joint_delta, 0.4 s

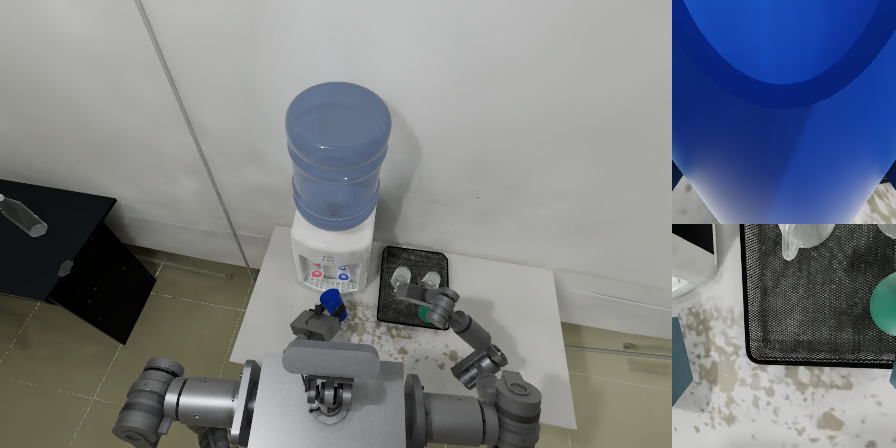R joints 134 -81 42 109 33 -107 -110, 404 -245 194, 34 20 -92, -11 -96 -25, 82. L joints -71 -100 146 -89 76 27 -91, 382 21 125, 80 -51 -31, -31 -81 50, 69. Camera -104 -18 1386, 55 3 -83, 7 -100 0

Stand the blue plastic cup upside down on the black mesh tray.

R385305515523370576694499 L497500501499499503504493
